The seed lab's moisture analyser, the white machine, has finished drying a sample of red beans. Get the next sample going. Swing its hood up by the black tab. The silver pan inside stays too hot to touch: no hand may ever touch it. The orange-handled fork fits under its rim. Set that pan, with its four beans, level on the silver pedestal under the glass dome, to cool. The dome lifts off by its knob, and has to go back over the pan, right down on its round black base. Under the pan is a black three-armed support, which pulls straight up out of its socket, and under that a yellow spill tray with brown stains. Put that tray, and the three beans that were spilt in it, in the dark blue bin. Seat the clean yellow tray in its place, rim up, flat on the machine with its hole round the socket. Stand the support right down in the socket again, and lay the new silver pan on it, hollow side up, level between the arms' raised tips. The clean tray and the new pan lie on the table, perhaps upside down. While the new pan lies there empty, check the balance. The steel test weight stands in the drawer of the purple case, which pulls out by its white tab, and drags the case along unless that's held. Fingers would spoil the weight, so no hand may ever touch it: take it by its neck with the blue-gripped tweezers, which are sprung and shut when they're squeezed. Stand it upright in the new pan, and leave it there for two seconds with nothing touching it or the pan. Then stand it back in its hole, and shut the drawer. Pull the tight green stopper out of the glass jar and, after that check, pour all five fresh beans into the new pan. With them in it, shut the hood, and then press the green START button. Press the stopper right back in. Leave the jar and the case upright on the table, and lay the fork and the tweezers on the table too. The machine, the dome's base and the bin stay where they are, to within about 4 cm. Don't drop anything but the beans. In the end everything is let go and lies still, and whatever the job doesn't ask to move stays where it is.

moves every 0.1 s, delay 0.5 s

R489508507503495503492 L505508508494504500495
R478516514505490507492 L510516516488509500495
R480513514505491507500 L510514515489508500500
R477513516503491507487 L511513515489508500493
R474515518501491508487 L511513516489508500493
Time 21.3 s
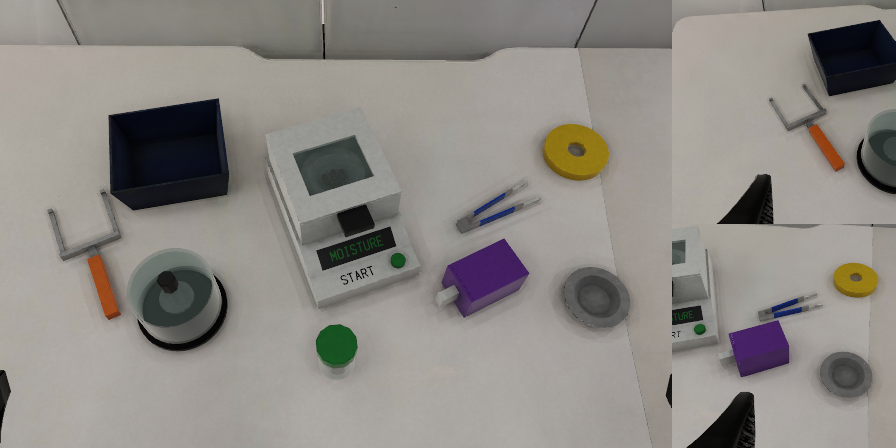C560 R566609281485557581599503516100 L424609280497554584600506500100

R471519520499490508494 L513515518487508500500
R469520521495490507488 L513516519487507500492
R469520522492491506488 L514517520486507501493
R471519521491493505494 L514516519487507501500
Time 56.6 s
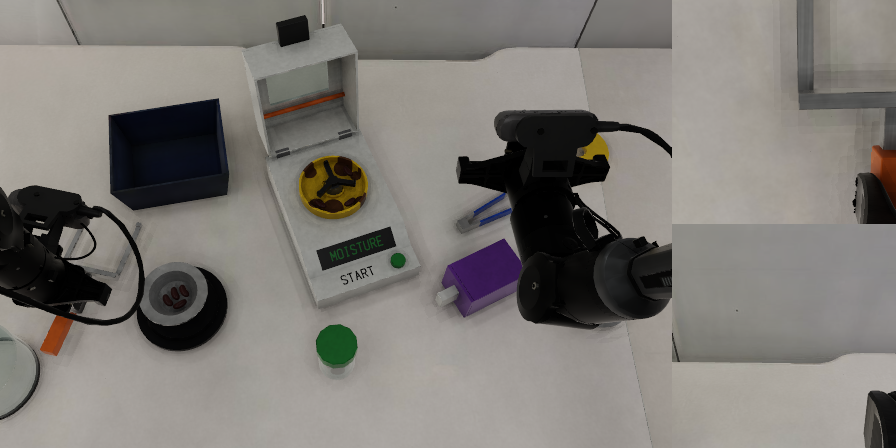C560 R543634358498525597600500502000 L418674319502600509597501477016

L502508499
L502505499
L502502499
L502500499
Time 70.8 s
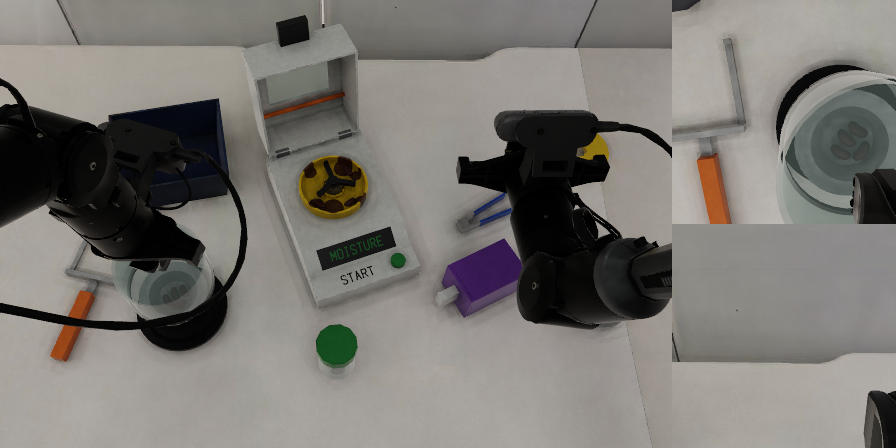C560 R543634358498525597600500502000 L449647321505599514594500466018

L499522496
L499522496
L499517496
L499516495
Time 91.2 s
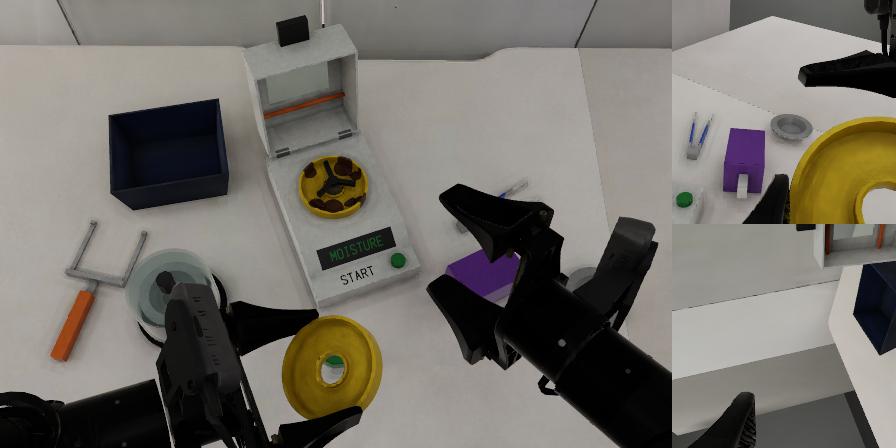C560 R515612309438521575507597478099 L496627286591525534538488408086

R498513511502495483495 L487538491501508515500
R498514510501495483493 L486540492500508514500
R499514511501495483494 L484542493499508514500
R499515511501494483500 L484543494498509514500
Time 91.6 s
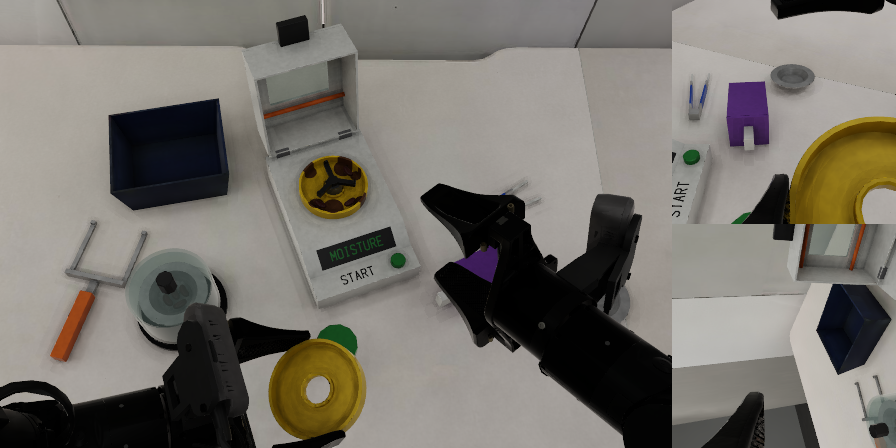C560 R515615313440531574524595480088 L493638285588536530533497406086

R499516513500493481493 L484541498498508512500
R498518515501491479495 L484539503498507510500
R498519516501489477492 L483536510499505507500
R498520516501488477493 L483532513500504504500
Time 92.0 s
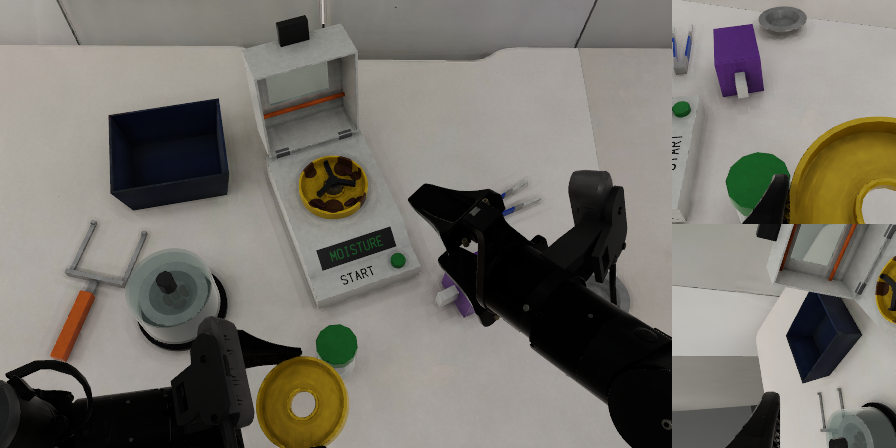C560 R515618317443539572542589485078 L488651284584550524526501404086

R498520516500487477491 L488528509500505502500
R498520516500486477494 L493526504500507502500
R498520516500485478492 L497523499500508501500
R498520516500484479494 L499521496499509500500
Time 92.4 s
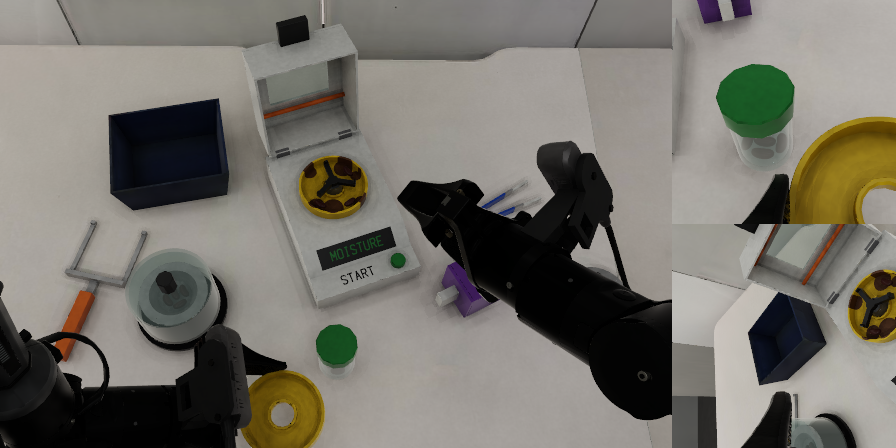C560 R514623322446550568561579491069 L483664286578560517521501402086

R498520516499483480491 L499514494499507500500
R498519516499483480494 L499506494500504500500
R498519515498482482491 L499502493
R498519515498482483493 L499501494
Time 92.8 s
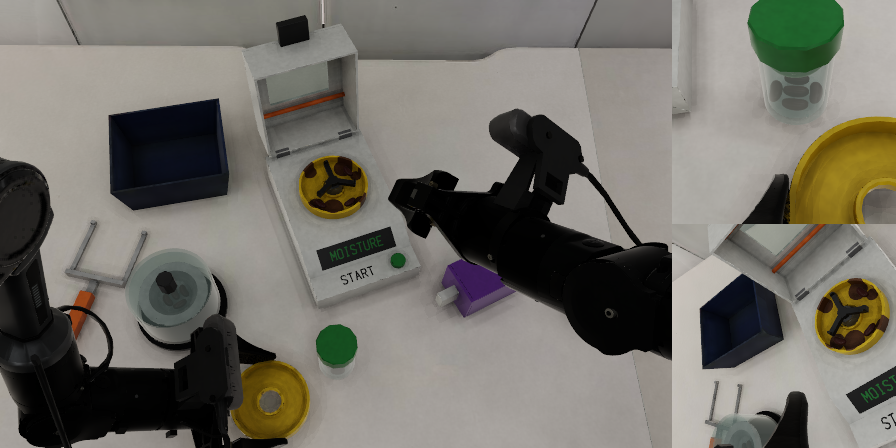C560 R513628328450561561578562502058 L480673291578562514516501401086

R497519514499480483490 L499501494
R496518514498481484492 L499501494
R496518514498480485490 L499501494
R497518514498479486492 L498501495
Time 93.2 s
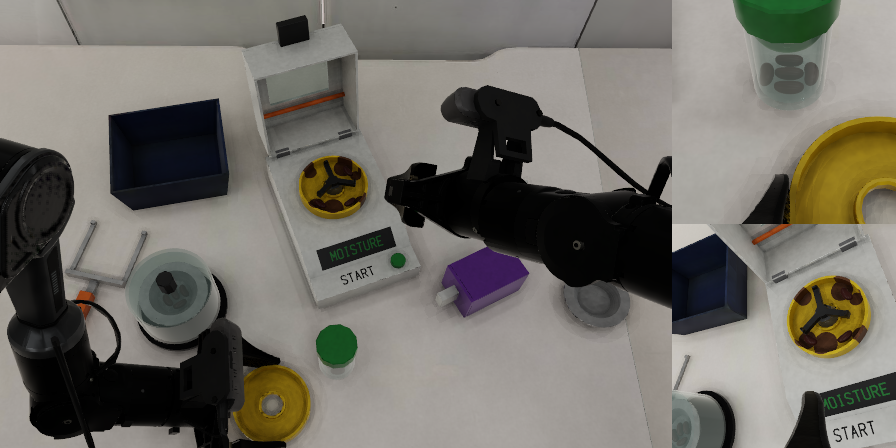C560 R513632333453570553587546516048 L480677290579561510512501401086

R497518513499478486495 L498501496
R496517512499478487500 L499501498
R495516512499478488500 L500501498
R495516511499478489500
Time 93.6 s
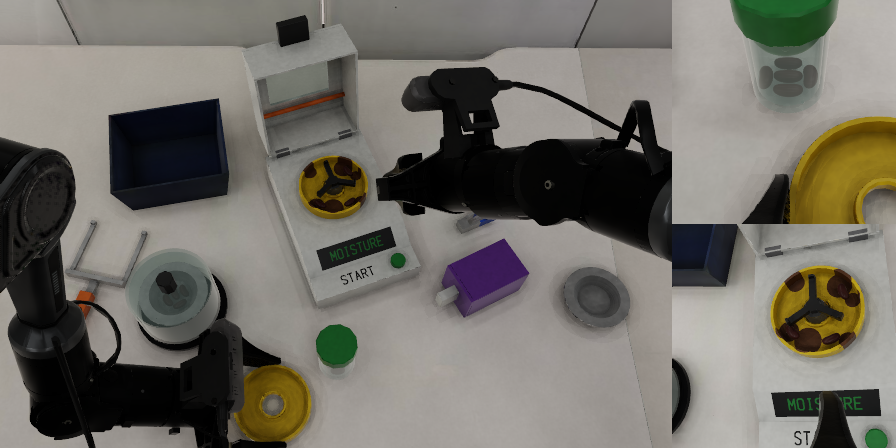C560 R511637339456580542588528538033 L480676290579561510511502401086

R494516511499478489500
R493515510499477490500
R492514509500477491500
R491512508500476491500
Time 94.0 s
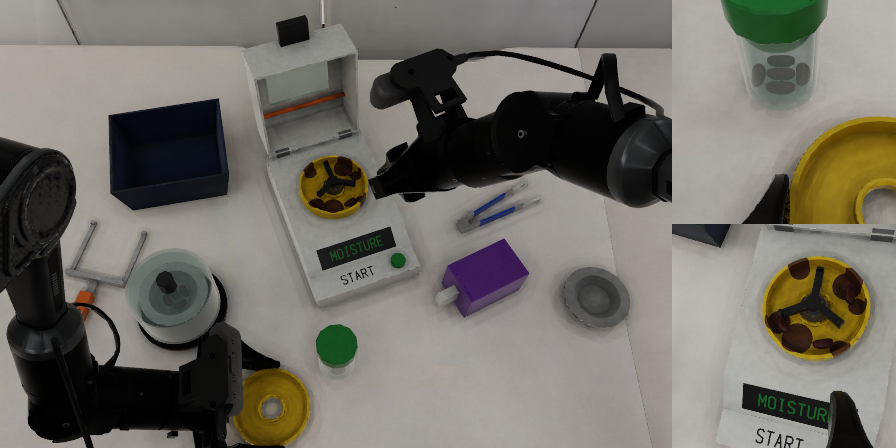C560 R509641344458585533580517557029 L480677289579561510511502401086

R489512507501476492500
R488511507501476492500
R489513505500479493500
R491513503499482495500
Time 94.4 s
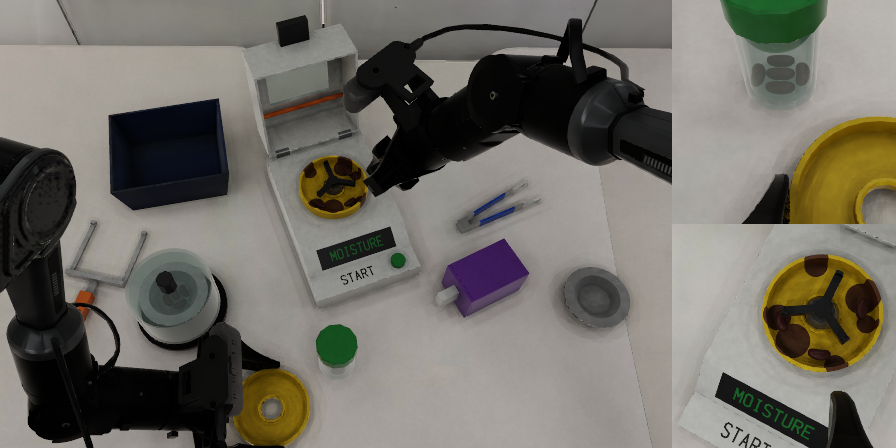C560 R507645348461589524565508576029 L480677289579561510511501401086

R492513501498485496500
R494510499498489497500
R496510497498491497500
R497511496498492497500
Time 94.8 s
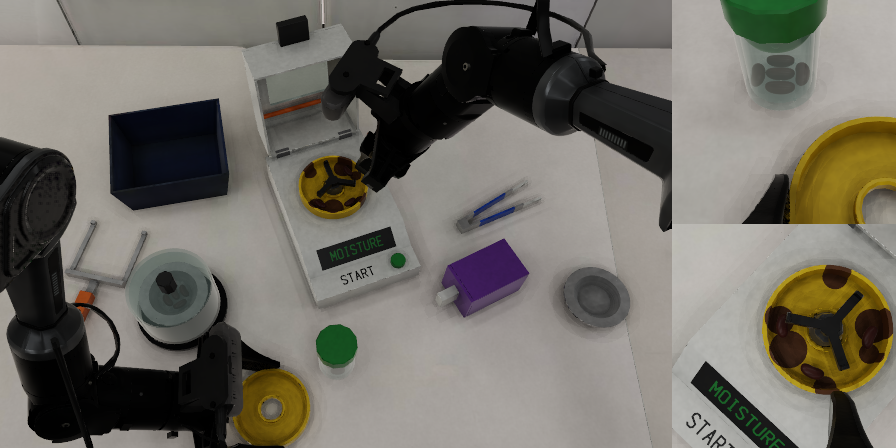C560 R503648353463592516540500592029 L480677289579561510511501401086

R497513496497491496500
R497513495497491496500
R498510495497494497500
R499507494497497499500
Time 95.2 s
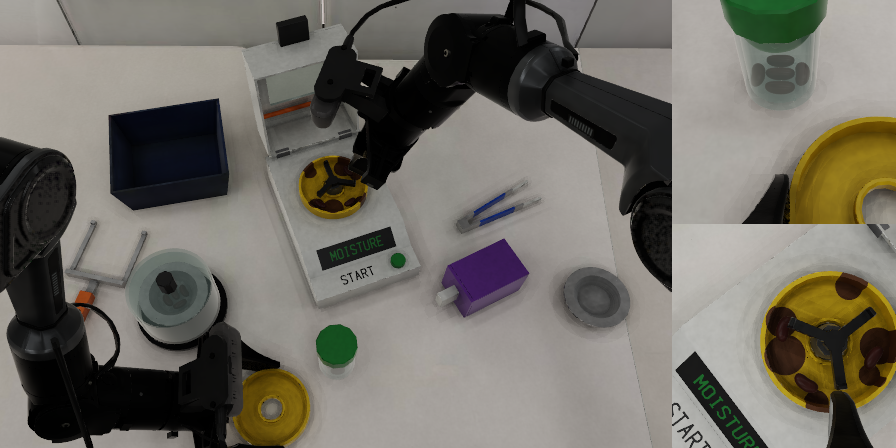C560 R501650354465593511527499596029 L480677289579561510511501401086

R499504495
R499504495
R499504495
R499504496
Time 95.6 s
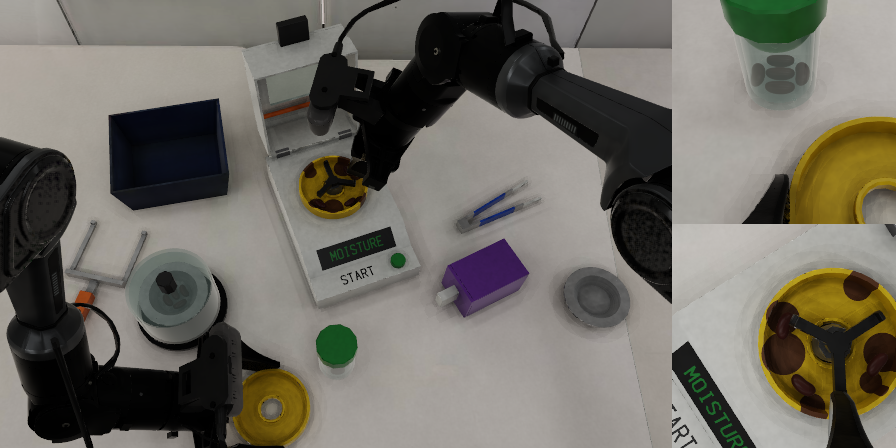C560 R501653355467594508520498598029 L480677289579561510511501401086

R499503496
R499502497
R499501498
hold
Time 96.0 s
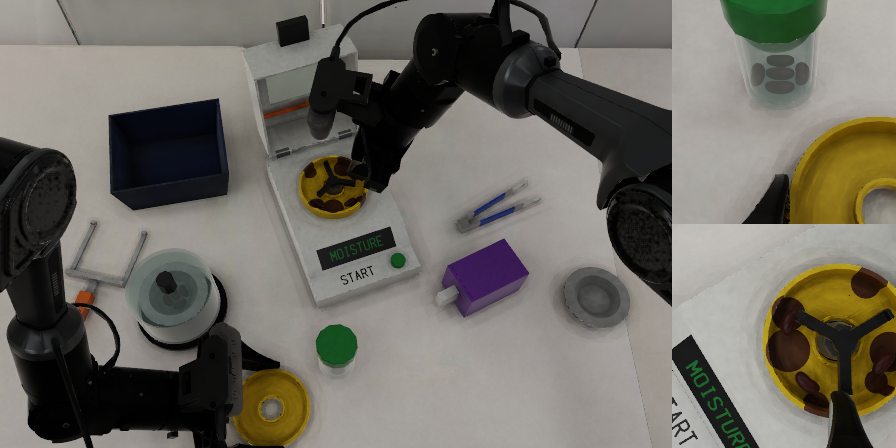C560 R501653355467594508518498598029 L480677289579561510511501401086

hold
hold
R498508500
R495515500500499499500
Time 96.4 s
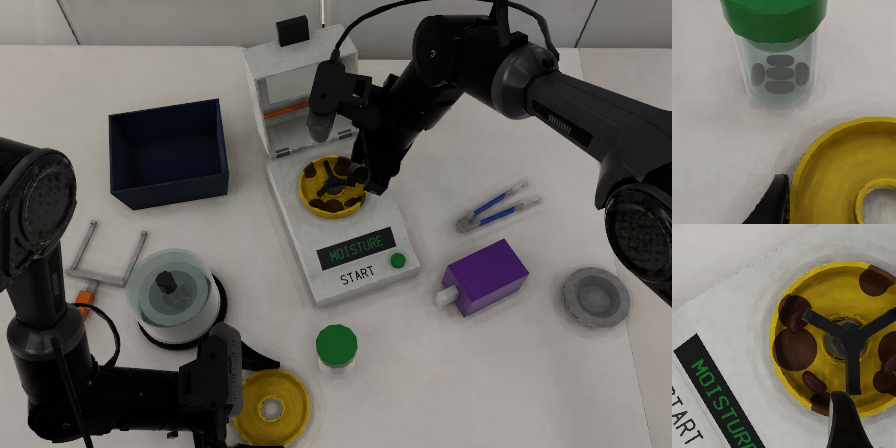C560 R501654354467594506518500598029 L480677289579561510511501401086

R495519500
R495519502
R496515504
R497514504
R498509503502500501495
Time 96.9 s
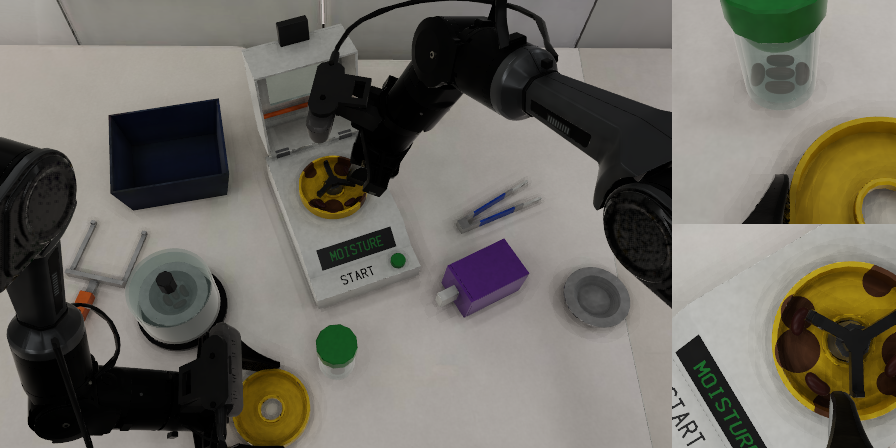C560 R500656353467594504518502598029 L480677289579561510511501401086

R498505503501500501495
R499501503501500500491
R500500503502501500493
R499499503
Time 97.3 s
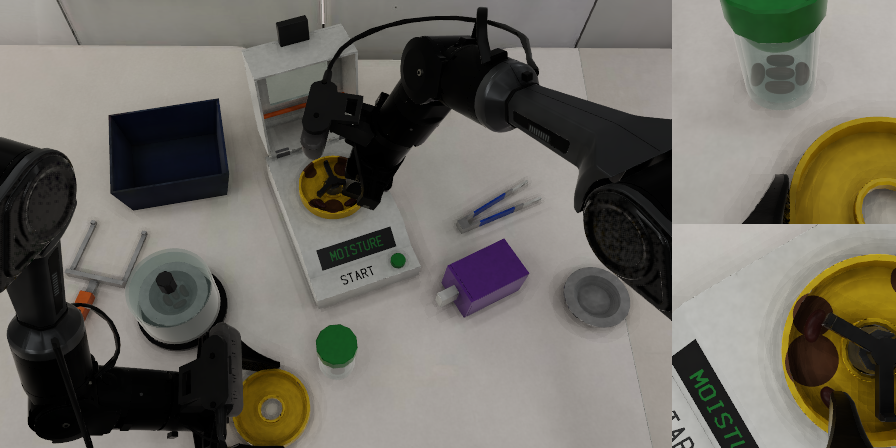C560 R499662353468595503517502599029 L480677289579561510511501401086

R500499503
R500498503
R501499502
R501499501 L499497500500500500515
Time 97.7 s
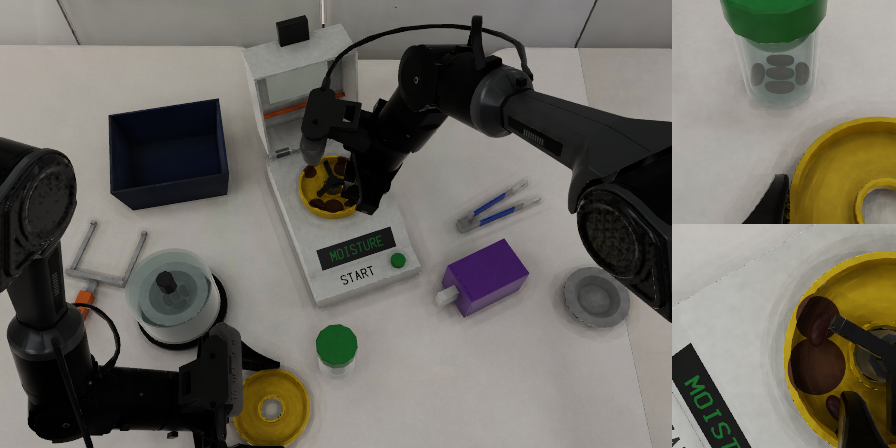C560 R499664353468595503516503599018 L480677289579561510511501401086

L499494500500500500515
R500498501 L500494501500500500509
R500497501 L502493504
R500498501500500500495 L503493504
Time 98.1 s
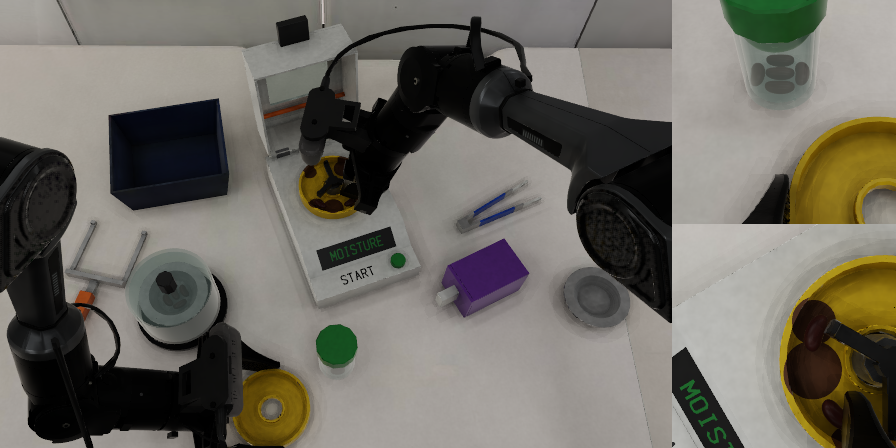C560 R498664353468595504517501599018 L480677289579561510511501401086

R499498501500500500495 L503493503
R499499500500500500493 L503493503502501497500
R499499500500500500494 L503494503502501497500
R500499500500499500495 L503495503
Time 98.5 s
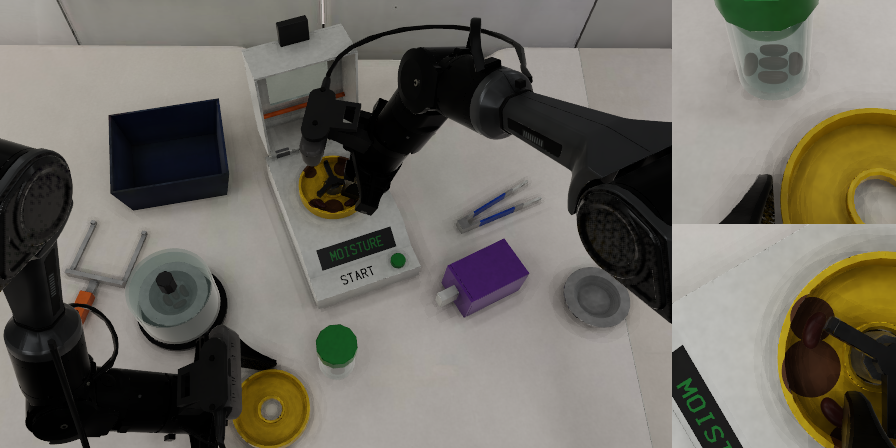C560 R499664353468595505517501599018 L479677288577563509511500401099

R500499500500499500495 L503496504
R500500499499499500495 L502496504
L502497503
L501499503
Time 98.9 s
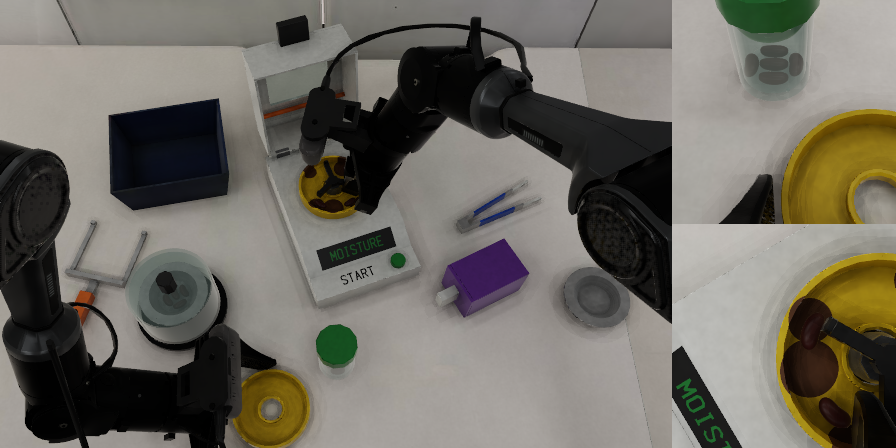C560 R499664353468595505517501599007 L479676288577563508510500400099

R500495500500500500505 L500486503504499504500
R499490500 L500473503507499507500
R499483500 L500467506508496510500
R499477500 L498468510508494511500
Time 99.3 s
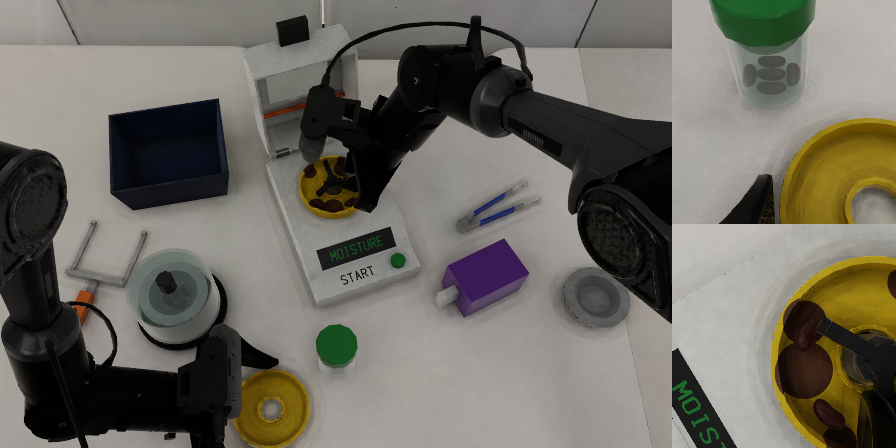C560 R498663354468595505517500599005 L480676288578562508510501400099

R502476500 L499472520506489510500
R506478500500502500500 L500476527505486508500
R507486500 L500485523502488506500
R517491501499504500500 L503487529500486505500
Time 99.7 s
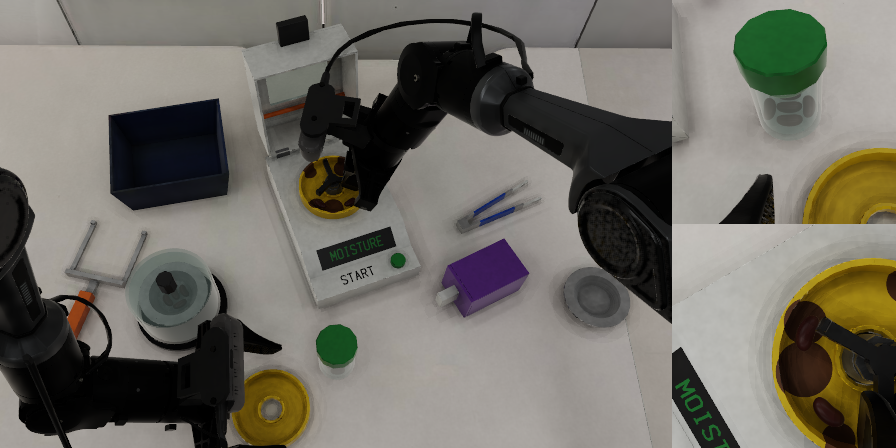C560 R498662354468595505517500599005 L481668291577562513509509401099

R527494502499506500500 L505487534498483505500
R529496501499507499500 L505488533497483504500
R535496502499509500500 L504491531496483504500
R540496502500510500500 L504493528495483503500
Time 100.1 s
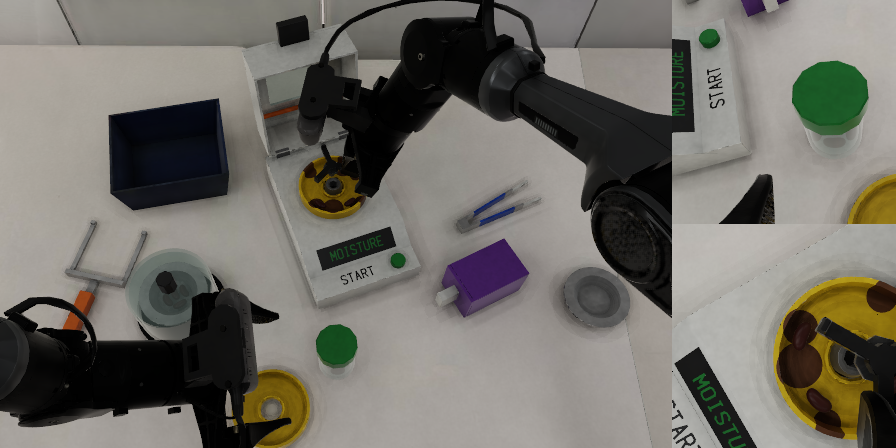C560 R498655354467594505516500599005 L481658297569567525517519403099

R544495503500511500500 L504494528495483503500
R533496504501508501500 L502496521496487502500
R533496505501508501500 L502497519496487502500
R537495504501509501500 L503499520495486502500
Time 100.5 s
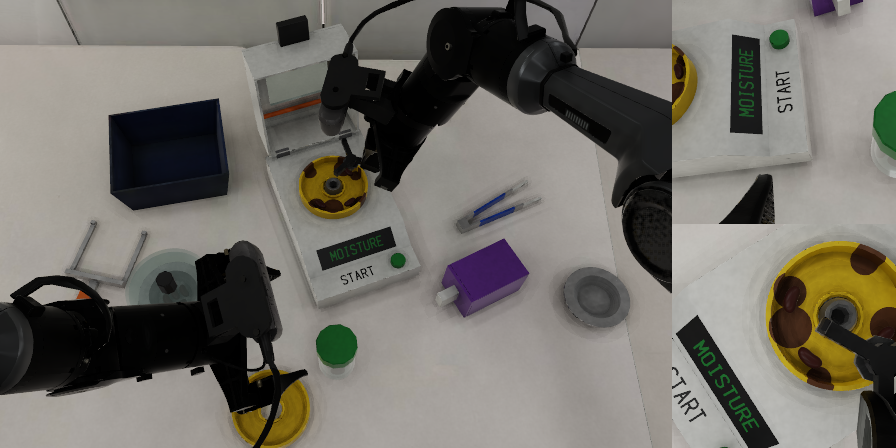C560 R507652353469595506522501597005 L484653308561571536532520407099

R542495503501510500500 L504499523494484502500
R532496504501508500500 L502500518494487502500
R533496504501508500500 L502500519494485502500
R537496503501509501500 L504500523493483501500
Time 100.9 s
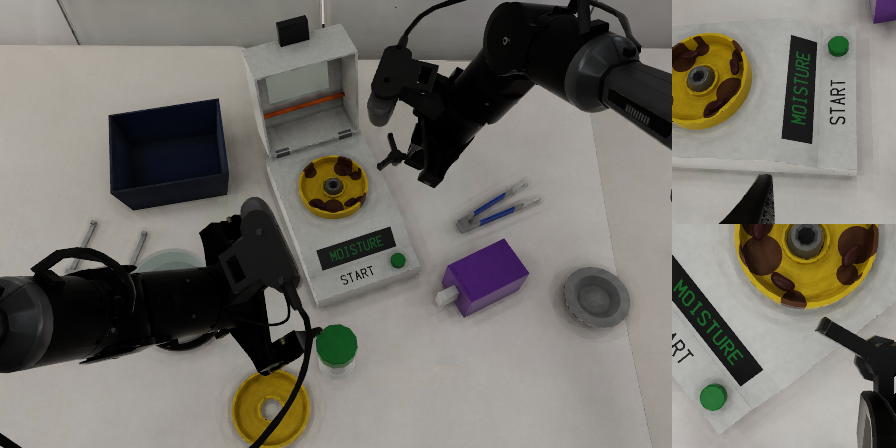C560 R519650354469595508532502595005 L485651316554573542545518412099

R532497502501507501500 L504500521494485502500
R529497503501507500500 L504500523493482501500
R525498503501506500500 L505500526492479501500
R517499502501504500500 L506500530491476500500
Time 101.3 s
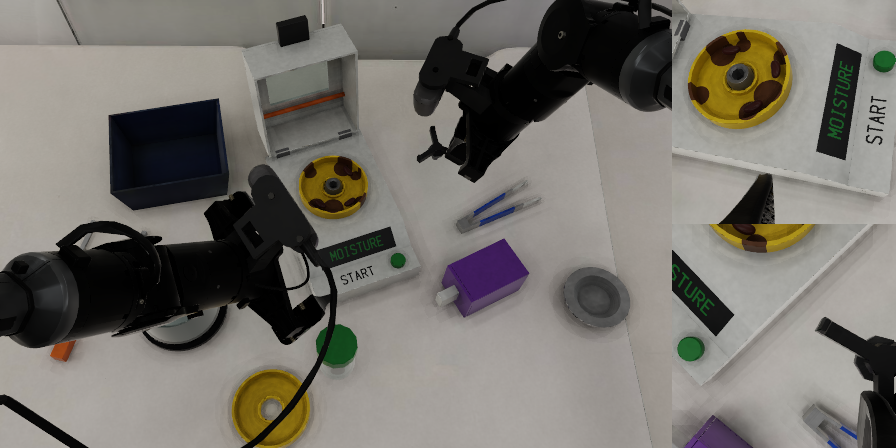C560 R530648354470595511540502591005 L487649323546575547557515419099

R510500501 L506500530491475499500
R505501500 L506503529490475499500
R503501500 L506505528490474499500
R503501500 L506509526490475499500
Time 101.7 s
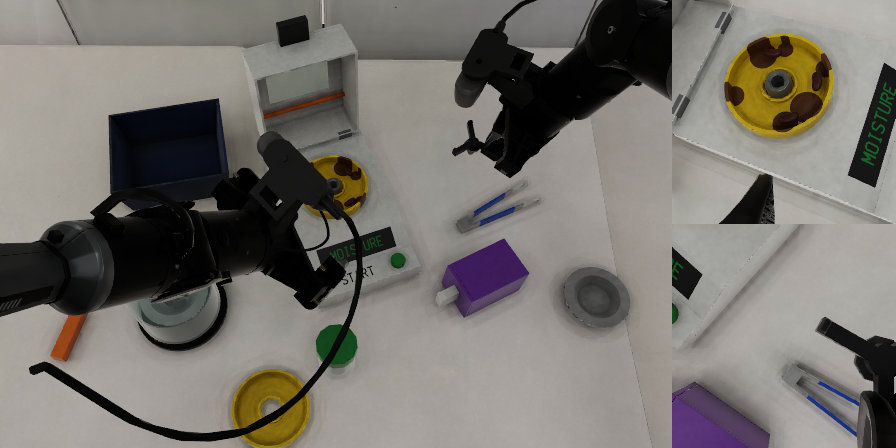C560 R539646355471595513547502588006 L489648332537578551571512431099

R503501501 L505512523490476499500
R502501501 L503511514492483500500
L503513509492485501500
L503514507493487501500
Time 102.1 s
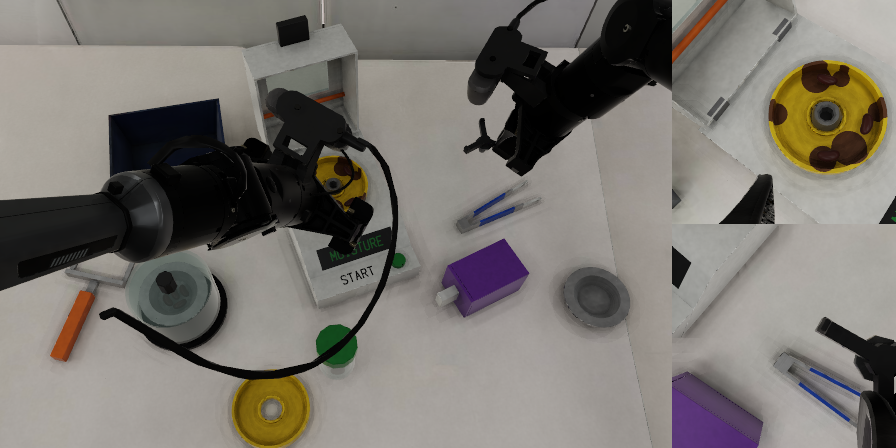C560 R541646355471595514548502588006 L491647342526581553586507449099

L503514506493487501500
L502513504494489500500
L502509501495492500500
L501509499495493501500
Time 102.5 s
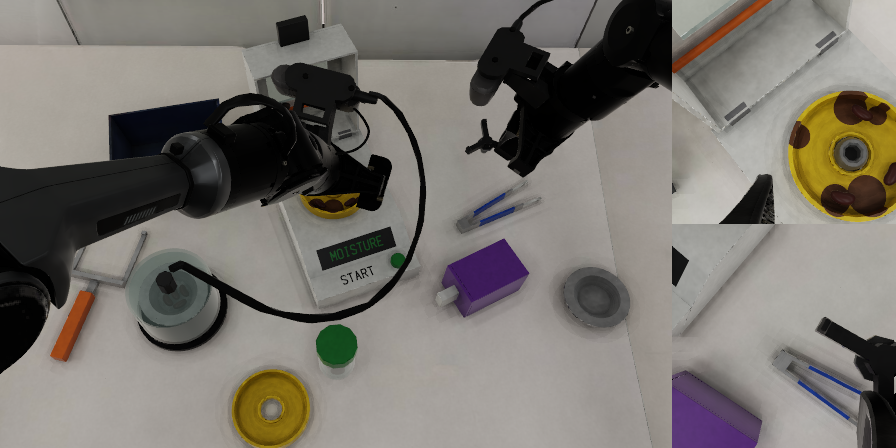C560 R542646355471595514548501587006 L493649350514585551595502469099

L500510499495493501500
L500512498495493501500
L501512498495493501500
L501511498495493501500
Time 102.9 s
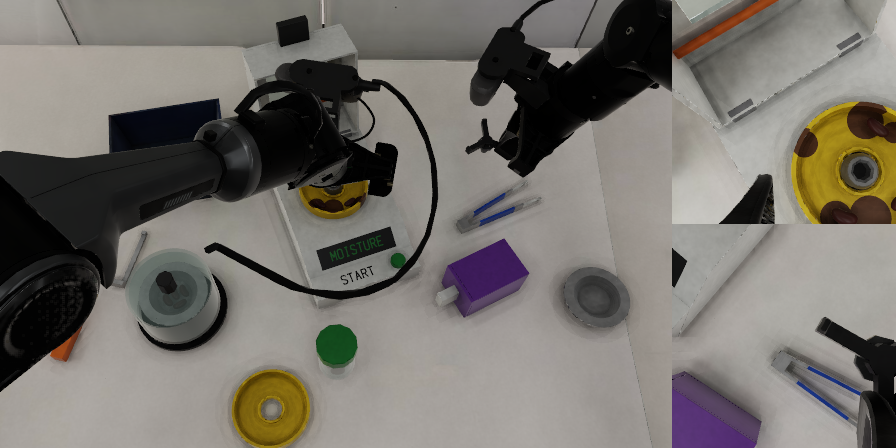C560 R542646355471595515549501587006 L494652354508587549598502481099

L501508497496495501500
L501505495497497501500
L501504495497499501500
L501503495
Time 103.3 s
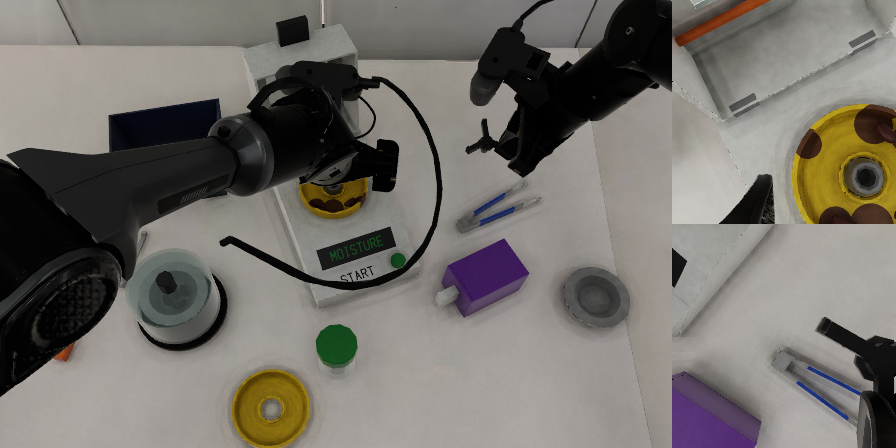C560 R542646355471595515549501587006 L494655355504589546599501489099

L501503495
L500504496
L501503496
L501502498
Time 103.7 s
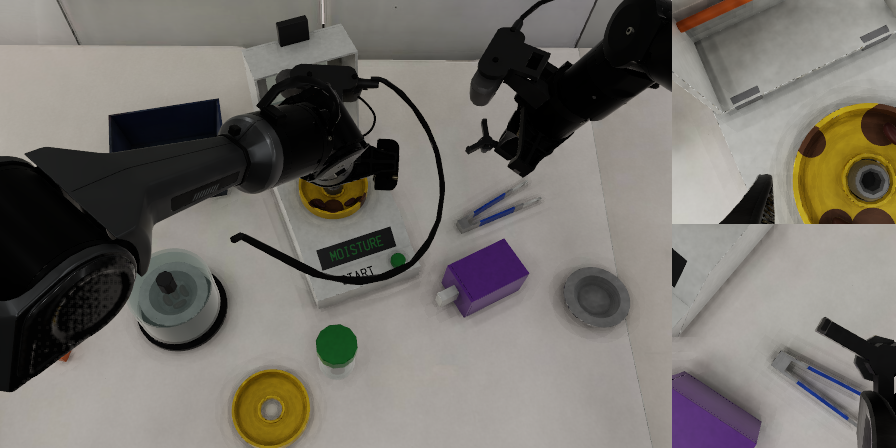C560 R542646355471595515549501587006 L494656355502589545600501492099

hold
hold
hold
hold
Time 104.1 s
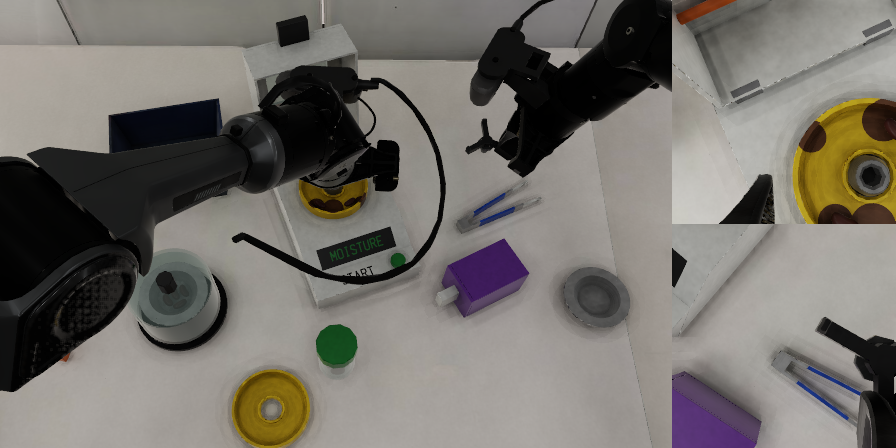C560 R542646355471595515549501587006 L494657354502590544600502493099

L500508502
L501516504
L502520505501500499500
L502519507
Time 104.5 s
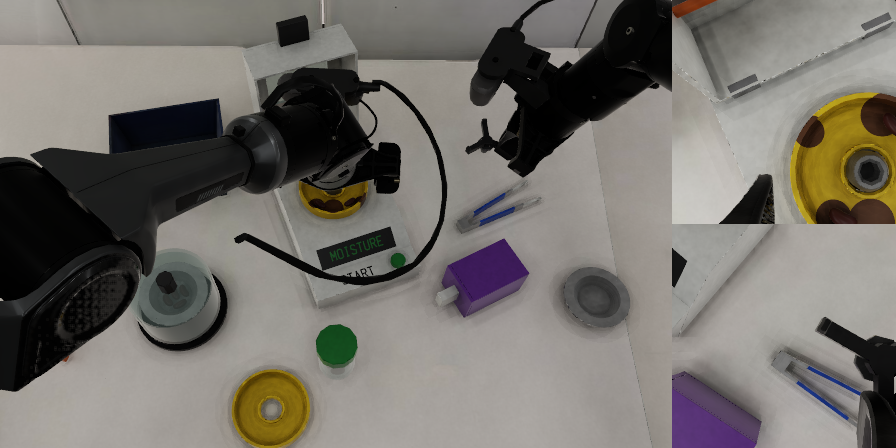C560 R542646355471595515549501587006 L494657354501590543600502493099

L501515508
L500514508
L499509506
L499504505
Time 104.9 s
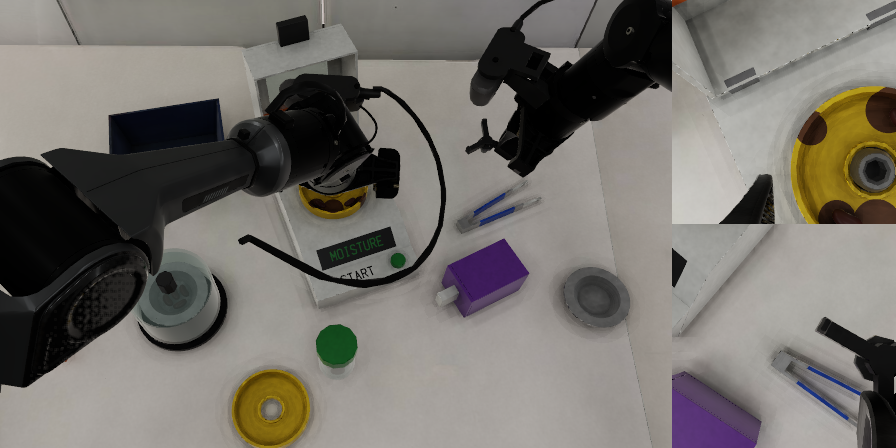C560 R542646355471595515549501587006 L494662354501591542600503493099

L499499505
L499498505
L499498505
L499498505
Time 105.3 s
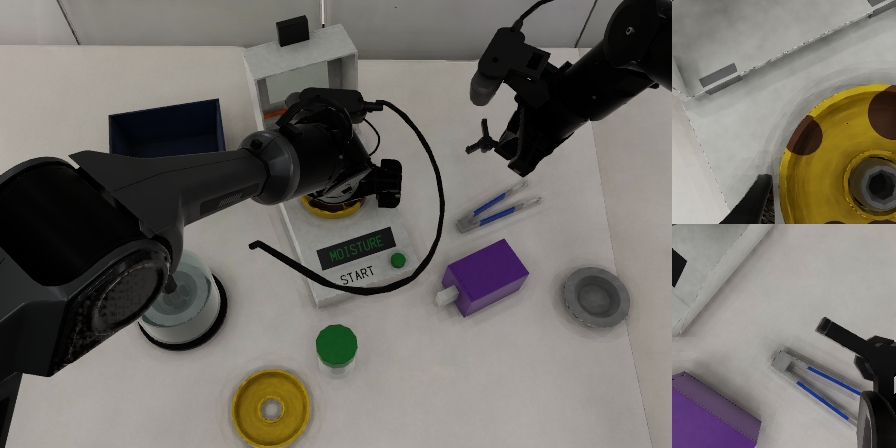C560 R542646355471595515549501587006 L495666354501591542600502492099

L499499504
L499499503
hold
L500500500500500500495
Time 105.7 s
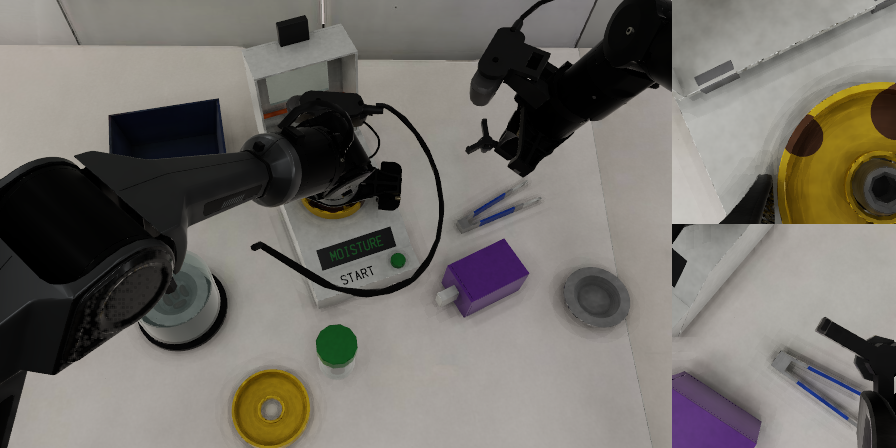C560 R542646355471595515549501587006 L495667355502591542600502492099

L500500500500500500495
L500500500500500500490
L500500500500500500490
L500500500500500500490
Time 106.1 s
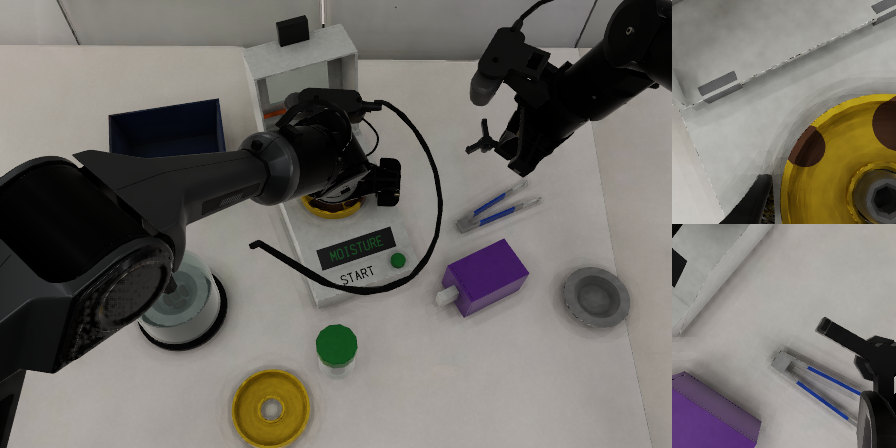C560 R542646355471595515549501587006 L495667356502590543600502492099

L500500499500500500490
L500500499500500500490
L500500500500500500495
L500500499500501500495
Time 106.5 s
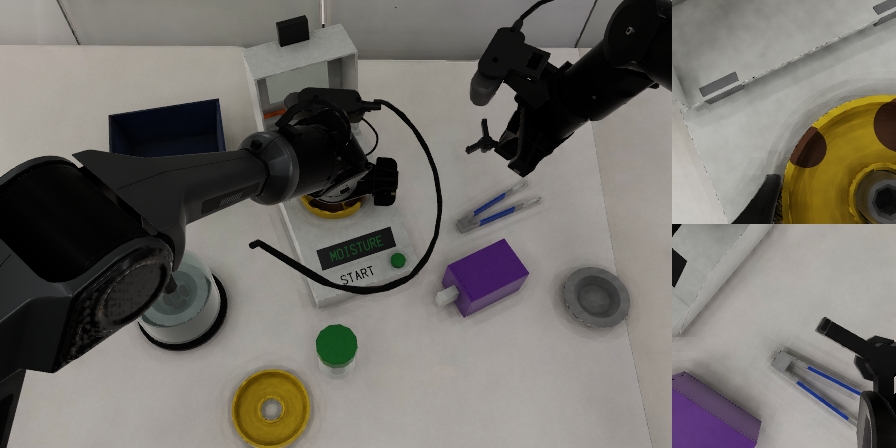C560 R542646355471595515549501587006 L495667356502590543600502492088

L501493500500501500495
L501487501500501500505
L501478501
L501471501
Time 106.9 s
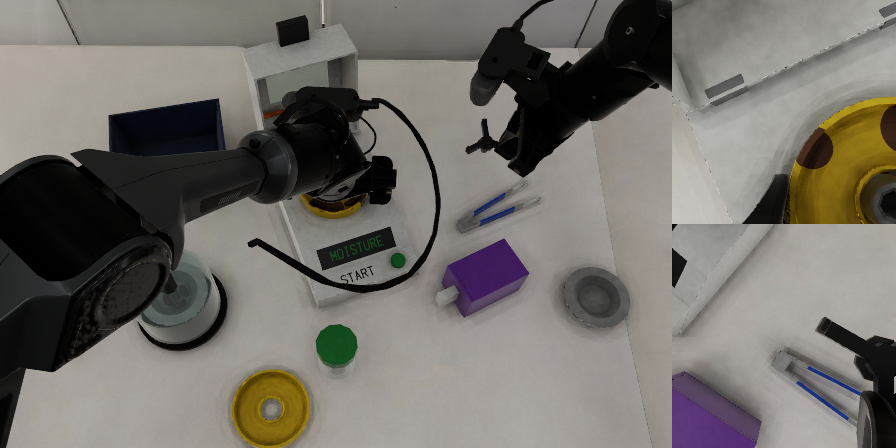C560 R542646355471595515549501587006 L494667356502590543600501493086

L498469497500499500500
L494471493
L484476484500497500500
L476480474499496500500
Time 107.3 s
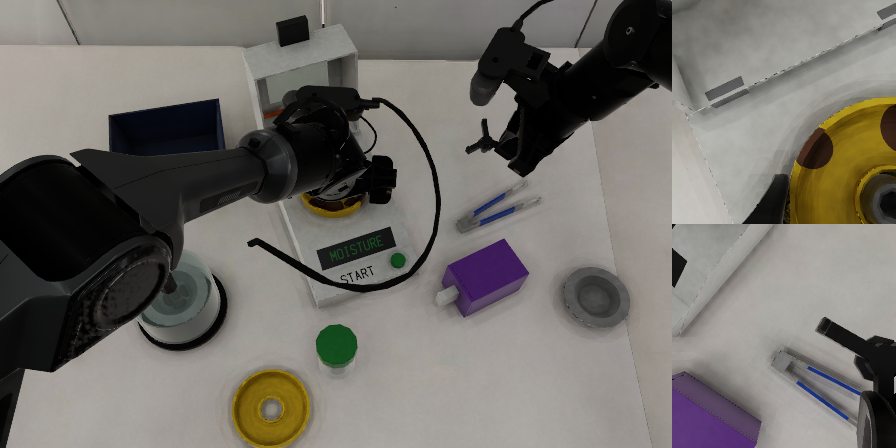C560 R542646355471595515549501587006 L494665356502590543600502492086

L480489478499497501500
L477489483500497500500
L472488485500496500500
L477490489500497500500
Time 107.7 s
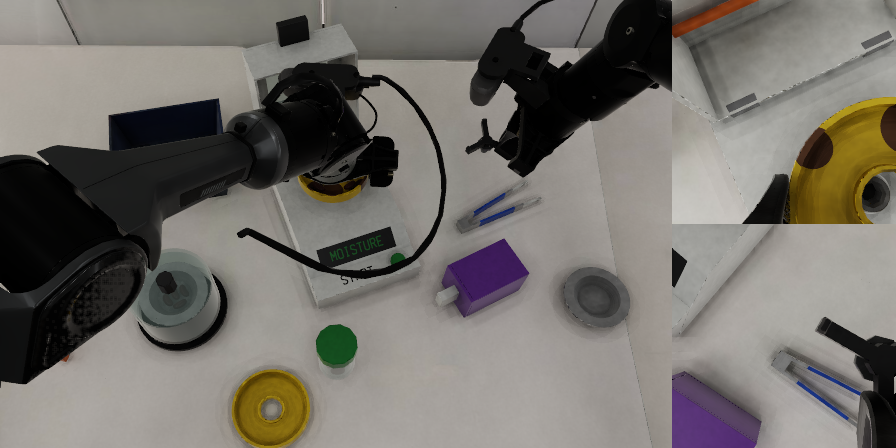C560 R542646355471595515549501587006 L493655355502589545600501493086

L471491495500496500500
L465492499501496500500
L459492500501496500500
L457493503500496500500
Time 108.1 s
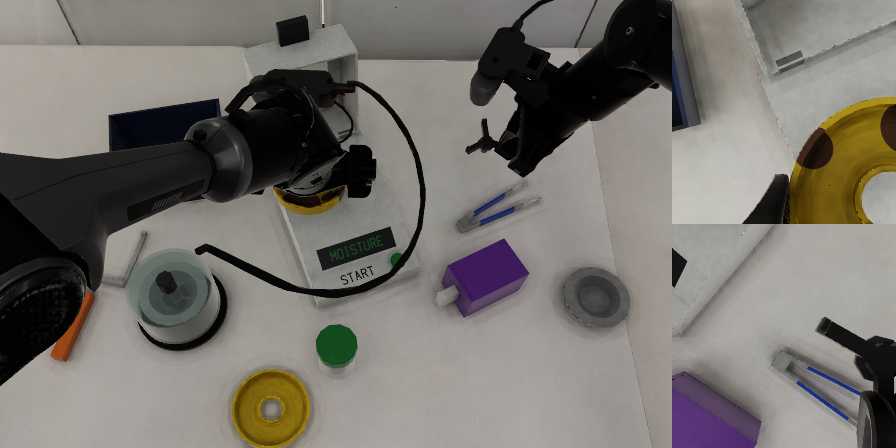C560 R542646355471595515549501587006 L485652348500590543600502496086

L458494507500497500500
L458496508500497500500
L472498504
L473499507500497499500
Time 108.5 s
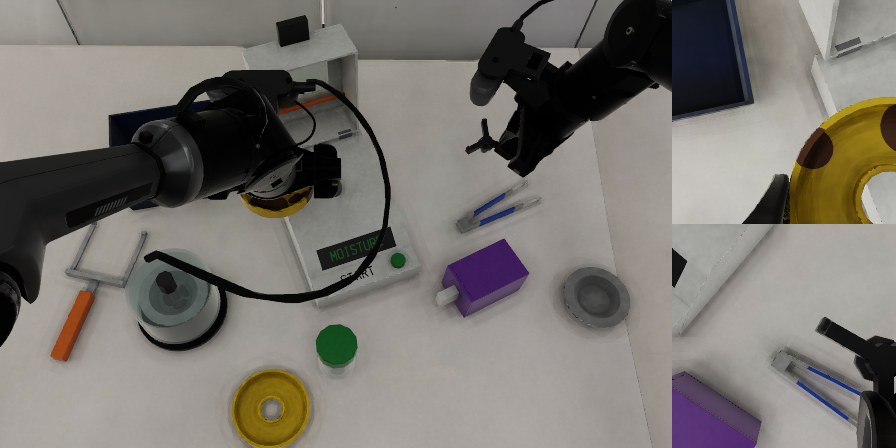C560 R542646355471595515549501587006 L474649347497590544600502503086

L470499510500497499500
L464499514500496499500
L474500509
L477502514499497499500
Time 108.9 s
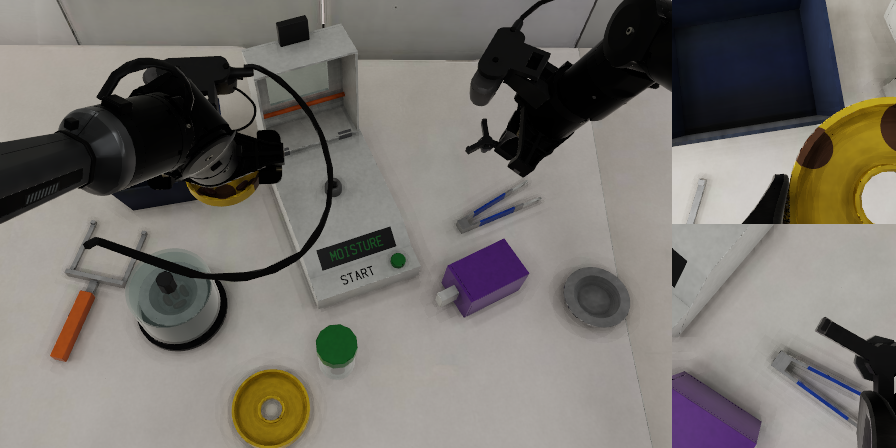C560 R542646355471595515549501587006 L460648350495590544600503507086

L477504521500497499500
L482504519
L486507525500497499500
L490511531500497499500
